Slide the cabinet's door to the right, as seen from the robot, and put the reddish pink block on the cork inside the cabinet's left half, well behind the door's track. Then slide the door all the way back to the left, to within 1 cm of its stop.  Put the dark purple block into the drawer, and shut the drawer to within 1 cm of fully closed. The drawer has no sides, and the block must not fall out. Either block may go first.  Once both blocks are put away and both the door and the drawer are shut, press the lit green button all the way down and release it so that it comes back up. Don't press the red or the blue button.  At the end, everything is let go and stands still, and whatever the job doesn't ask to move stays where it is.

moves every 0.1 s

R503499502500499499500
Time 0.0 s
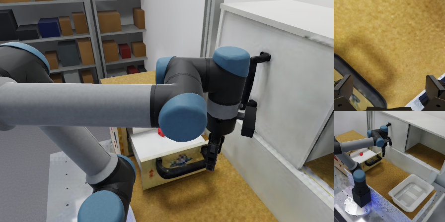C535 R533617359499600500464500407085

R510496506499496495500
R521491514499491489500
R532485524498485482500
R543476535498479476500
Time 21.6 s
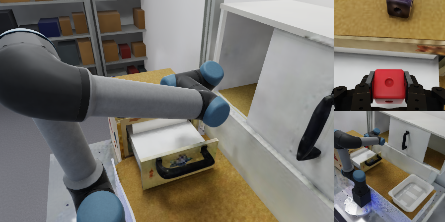C535 R512634440470583546588506546031

R534446505491525494490
R524458504494519496490
R515472502496512497490
R507484502498507499490
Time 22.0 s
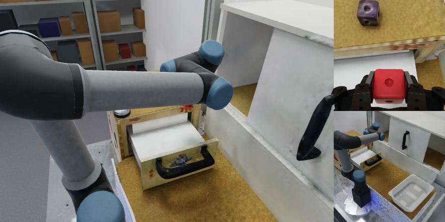C535 R520621441483588545596504527031

R503492501499503499490
R500496501
R499498501
hold
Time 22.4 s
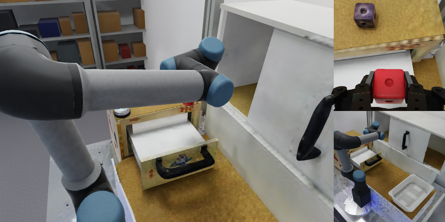C535 R521619441485588545597504525031

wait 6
R503501500499502500490
R510501502499505499490
R522502505498509498490
R537503510497515497490
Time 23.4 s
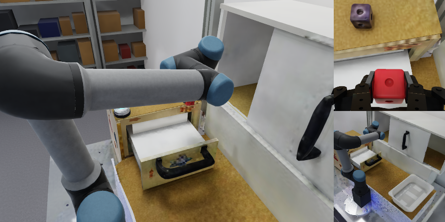C535 R522619442486589544597504523031

R553504514497521495490
R567504518497527494490
R579503522498532493490
R589502524500537492490
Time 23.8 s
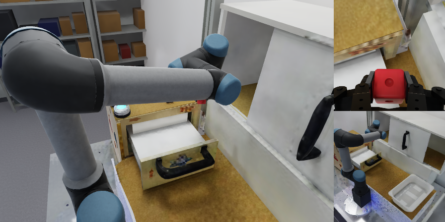C535 R537620446500590543600499501031

R596501526502541491490
R601500527505544490490
R602499527508546490490
R600498526512547490490
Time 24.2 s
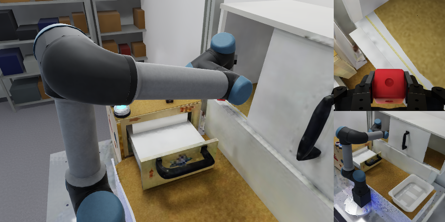C535 R558620452520589542595493471031

R596497525515546490490
R590496522517544491490
R582496520518541491490
R572496517518537492490
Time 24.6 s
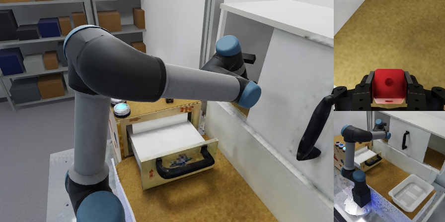C535 R581619457543581540576491436031

R561497514517532493490
R548497511515526494490
R535499507511519496490
R522500505508512497490
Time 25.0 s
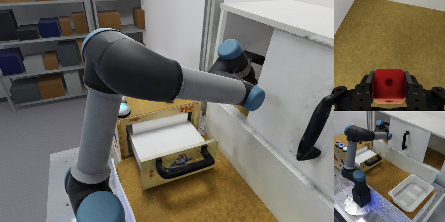C535 R594617461557573538557497418031

R513501503504507499490
R507502502502503499490
R504502501
R502503500
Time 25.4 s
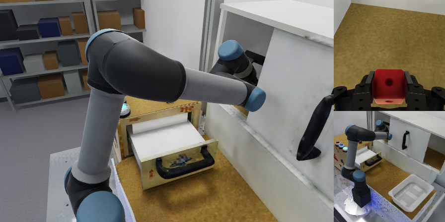C535 R597617461560571537552500415031

R502503500
R501503500
R501502500
hold
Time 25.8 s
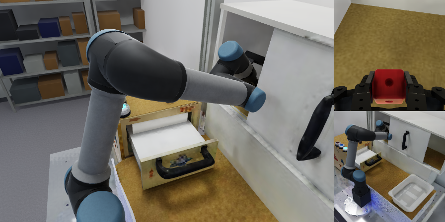C535 R598617462560571537552500415031

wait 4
R500504499
R500507499
R500510499
R500513499
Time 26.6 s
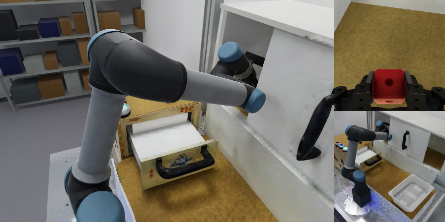C535 R598618462560571537553500415031

R500514499
R500514499
R500513499
R500512499
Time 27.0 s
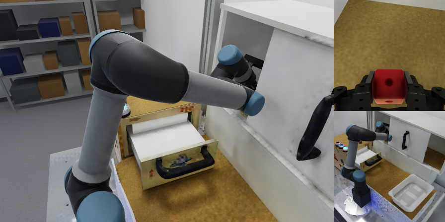C535 R598621462560571537553500415031

R500511499
R499510499
R499509499
R499509499
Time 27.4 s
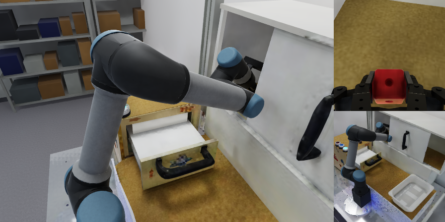C535 R598623462560571537553500415031

R500508499
R500508499
R500507499
R500507499
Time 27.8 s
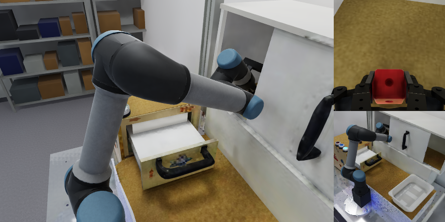C535 R598624462560571537553500415031

R499507499
R499507499
R499507499
R500506499
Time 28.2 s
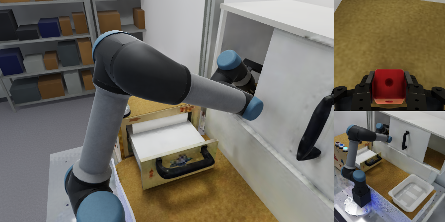C535 R598625462560571537553500415031

R500506499
R500506499
R500507499
R499506499
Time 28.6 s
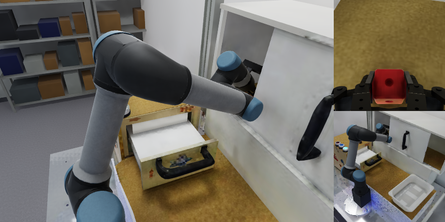C535 R598626462560571537553500415031

R499505499
R499504499
R499503499
R500503499
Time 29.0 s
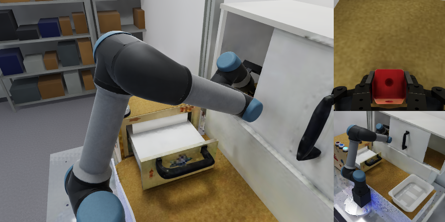C535 R598627462560571537553500415031

R500502499
hold
hold
hold
R500500500500500500527
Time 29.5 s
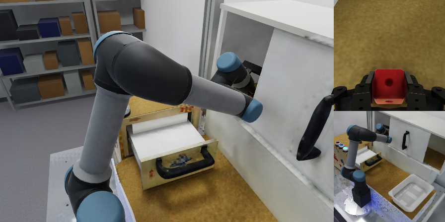C535 R598627461560571537552500415031

R500500500500500500527
R500500500500500500527
R500500500500500500527
R497495498500500500524
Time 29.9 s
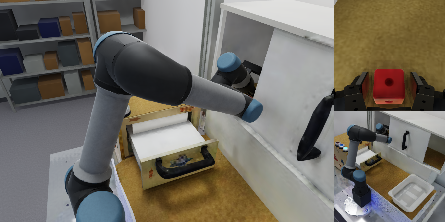C535 R598627461560571537552500415049

R495489497500500500509
R493484496
R491478495
R491476495
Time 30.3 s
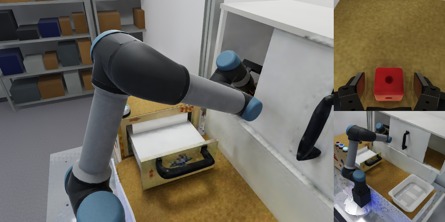C535 R597626461560571537552500415058

R490474494
R490474494
R491477495
R493482497
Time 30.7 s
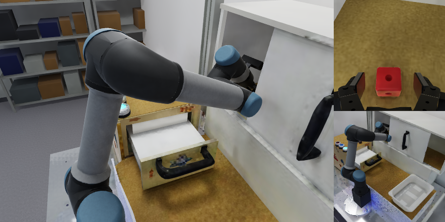C535 R594620459560571537552500415058

R495487498
R497491499
R498493500
R498495500
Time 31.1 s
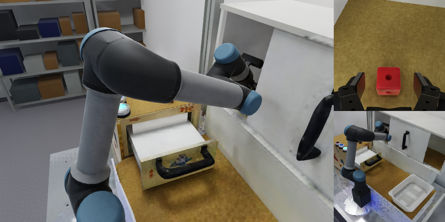C535 R594619459560571537552500415058

R499495500
R499495500
R499497500
R499498501
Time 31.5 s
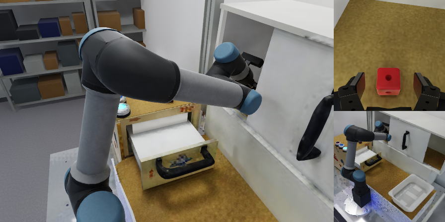C535 R594618458560571537552500415058

hold
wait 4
R496496498
R484486491500501500500
R464471481501503499500
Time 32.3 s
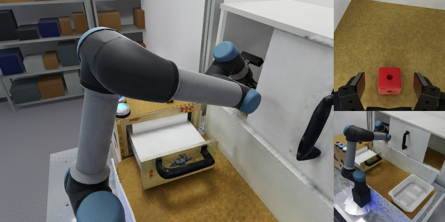C535 R592616458561571537552500415058

R441456468501504498500
R418445454501506497500
R400440440502507496500
R418454450501506496500
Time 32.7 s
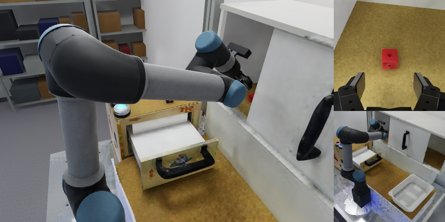C535 R575604448564569535548499413058

R410458441502507496500
R404465434502507496500
R397471426502508495500
R418480440502506496500
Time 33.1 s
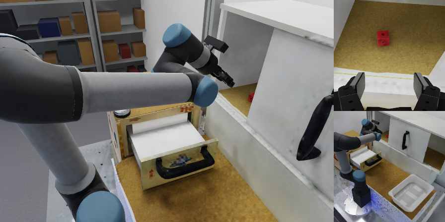C535 R556594436568566533544499410058

R421488439502506496500
R428495442502505496500
R435499446502505497500
R448502456502504498500
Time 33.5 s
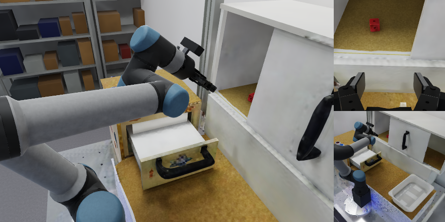C535 R535591419572563530539500408058

R465503470501503499500
R480503482
R490503491
R495503496
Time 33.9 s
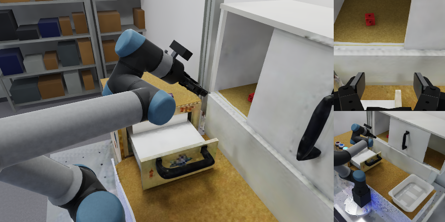C535 R528591414573562529537500407058

R498502498
R499502499
R500502500
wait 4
R503500499
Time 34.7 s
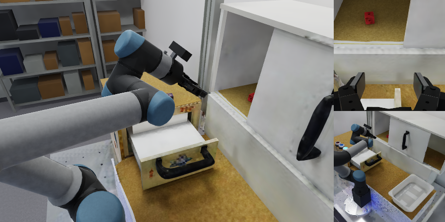C535 R528592413573562529537500407058

R509500495
R520500489498500501500
R533500482497500503500
R545499473497500504500
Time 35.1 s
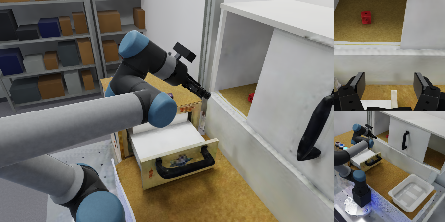C535 R532592411572563528537499407058

R556496463497499505500
R565494453497499505500
R570490442498499505500
R573486432499499504500
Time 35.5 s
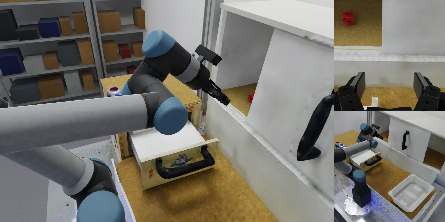C535 R547592401569568527538498407058

R572482424
R569478417502500500500
R564474412503500498500
R557472410503500496500
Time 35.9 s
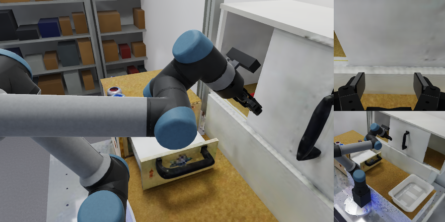C535 R562589385567569527538500407058

R549470410503500494500
R541469415503501493500
R532470423503501493500
R524473436502501493500
